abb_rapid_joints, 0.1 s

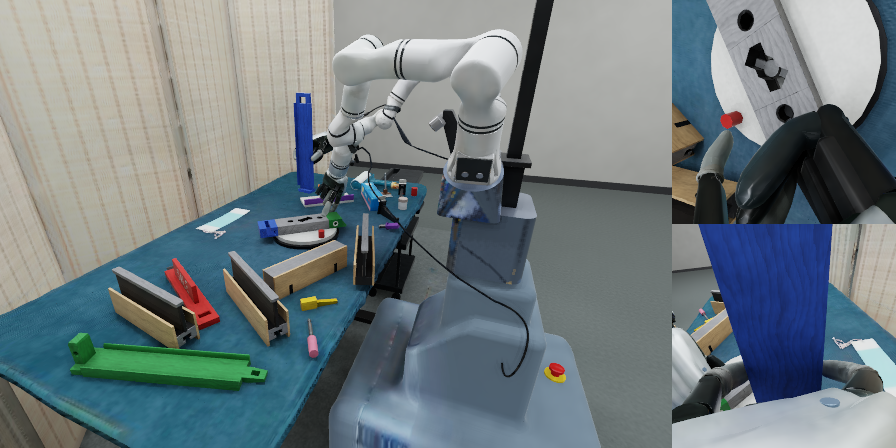R joints 62 -70 -1 -73 -60 36 63, 550 -175 212, 10 95 -30, 99 -13 -8, 60, tips -4 86 133, -14 136 153, -15 87 76, -34 79 72, -51 80 66. L joints -107 -95 6 -67 34 7 56, 420 -51 68, 7 39 -92, 24 -90 -37, 95, tips 6 68 144, 16 153 150, 21 87 84, 37 78 73, 54 80 67. Camera 1 906 486, 34 -85 -40, -93 -37 -1
T_ROB_R: MoveAbsJ [61.9,-69.7,-1.2,-72.9,-59.7,35.7,62.8], vmax, fine, tool0;
T_ROB_R: g_MoveTo 60.3;
T_ROB_R: Set_thumb [-4.2,85.6,133.1];
T_ROB_R: Set_index [-13.7,136.1,153.0];
T_ROB_R: Set_middle [-15.4,86.8,76.4];
T_ROB_R: Set_ring [-34.2,78.7,72.5];
T_ROB_R: Set_little [-51.4,80.2,66.2];
T_ROB_L: MoveAbsJ [-107.0,-95.0,5.6,-67.1,33.6,7.2,56.0], vmax, fine, tool0;
T_ROB_L: g_MoveTo 94.9;
T_ROB_L: Set_thumb [6.0,67.6,143.8];
T_ROB_L: Set_index [16.4,153.2,150.0];
T_ROB_L: Set_middle [21.2,86.7,83.7];
T_ROB_L: Set_ring [37.0,77.7,72.6];
T_ROB_L: Set_little [54.3,80.3,67.3];

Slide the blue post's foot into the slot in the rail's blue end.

T_ROB_R: g_MoveTo 14.8;
T_ROB_R: Set_thumb [-4.3,85.0,133.7];
T_ROB_R: Set_index [-13.8,135.5,152.9];
T_ROB_L: MoveAbsJ [-108.8,-93.5,9.1,-73.0,31.0,12.4,55.7], vmax, fine, tool0;
T_ROB_L: g_MoveTo 93.5;
T_ROB_L: Set_thumb [5.9,68.4,143.4];
T_ROB_L: Set_index [16.5,152.6,150.2];
T_ROB_L: Set_ring [37.0,77.7,72.5];
